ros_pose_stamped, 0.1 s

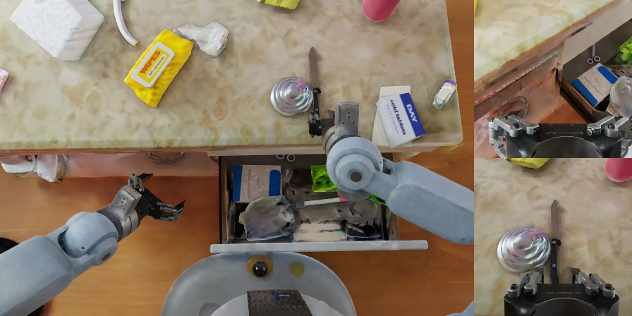R 488 -150 428, 58 1 -82, 3 -100 0, 36. L 332 217 336, 44 -37 -82, -64 -77 1, 103. Camera 171 54 1426, 21 0 -98, -2 -100 0
right_pose: {position: {x: 0.4876, y: -0.1499, z: 0.4280}, orientation: {x: -0.953, y: -0.012, z: -0.302, w: 0.003}}
right_gripper: {position: 0.0363}
left_pose: {position: {x: 0.3324, y: 0.2168, z: 0.3360}, orientation: {x: 0.896, y: -0.325, z: 0.282, w: 0.105}}
left_gripper: {position: 0.1032}

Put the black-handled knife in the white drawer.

right_pose: {position: {x: 0.4952, y: -0.1490, z: 0.4040}, orientation: {x: -0.954, y: -0.012, z: -0.300, w: 0.002}}
right_gripper: {position: 0.0364}
left_pose: {position: {x: 0.3325, y: 0.2167, z: 0.3361}, orientation: {x: 0.896, y: -0.325, z: 0.282, w: 0.105}}
left_gripper: {position: 0.1033}
